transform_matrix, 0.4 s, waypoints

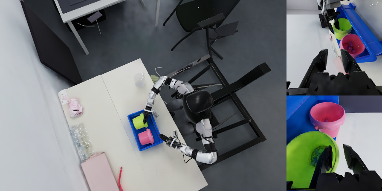R 337 -51 114, 58 77 -27, 13 25 96, 32. L 264 89 174, 57 -77 -28, -12 26 -96, 32. Camera 412 123 1427, -11 -28 -95, -94 35 0
right matrix: -0.806 0.126 0.578 0.337 0.590 0.247 0.769 -0.051 -0.046 0.961 -0.274 0.114; gripper: 0.032
left matrix: -0.809 -0.122 0.575 0.264 -0.585 0.260 -0.768 0.089 -0.056 -0.958 -0.282 0.174; gripper: 0.032

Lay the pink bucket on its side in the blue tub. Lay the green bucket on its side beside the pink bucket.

right matrix: -0.806 0.127 0.579 0.329 0.591 0.248 0.768 -0.056 -0.046 0.961 -0.274 0.116; gripper: 0.033
left matrix: -0.810 -0.122 0.574 0.264 -0.584 0.262 -0.768 0.089 -0.057 -0.957 -0.284 0.174; gripper: 0.033
